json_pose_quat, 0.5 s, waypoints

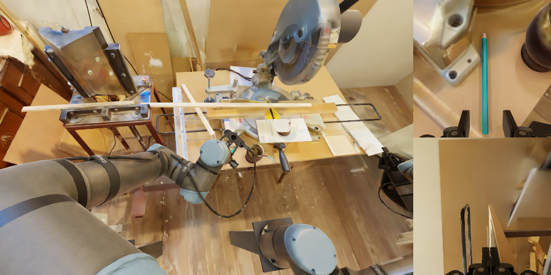R 317 -969 16, 100 -3 0, 0 1 -100, 4. L 354 -164 49, 29 -33 -90, -75 -66 -1, 39. Camera 78 -1 775, 46 -11 -88, -13 -99 5
{"right": {"position": [0.317, -0.969, 0.016], "rotation": [0.494, -0.488, 0.511, -0.506], "gripper": 0.004}, "left": {"position": [0.354, -0.164, 0.049], "rotation": [0.092, 0.886, -0.404, 0.208], "gripper": 0.039}}

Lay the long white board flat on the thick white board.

{"right": {"position": [0.271, -0.964, 0.006], "rotation": [0.494, -0.489, 0.509, -0.507], "gripper": 0.031}, "left": {"position": [0.354, -0.164, 0.048]}}
